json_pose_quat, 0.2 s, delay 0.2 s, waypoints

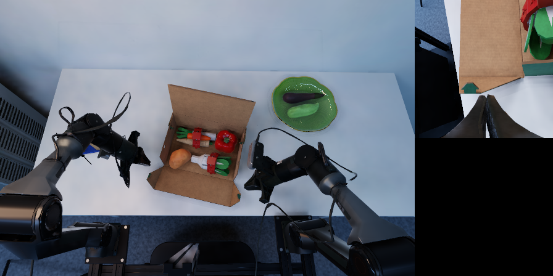R 135 -143 108, -15 55 -82, 92 -22 -31, 0. L 212 177 107, -15 -48 -87, -99 11 11, 0. Camera -2 -2 863, 36 -2 -93, -1 -100 2
{"right": {"position": [0.135, -0.143, 0.108], "rotation": [0.279, -0.773, -0.559, -0.108], "gripper": 0.000}, "left": {"position": [0.212, 0.177, 0.107], "rotation": [0.223, 0.656, -0.710, 0.129], "gripper": 0.000}}

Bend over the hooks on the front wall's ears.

{"right": {"position": [0.120, -0.137, 0.101], "rotation": [0.309, -0.763, -0.561, -0.088]}, "left": {"position": [0.200, 0.180, 0.100], "rotation": [0.224, 0.658, -0.708, 0.127]}}
